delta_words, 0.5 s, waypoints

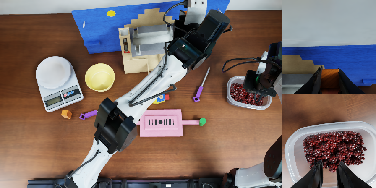R 388 787 314, 9 97 22, 95 -2 -32, 16. L 130 611 491, -11 36 92, 99 3 11, 22. Camera 895, -1 94 35, 100 1 0

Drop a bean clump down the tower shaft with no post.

R right 3 down 19 near 17 tipnear 3 ccw 1 tipleft 2 close 1 L right 6 down 7 away 1 tipnear 1 tipright 1 close 22
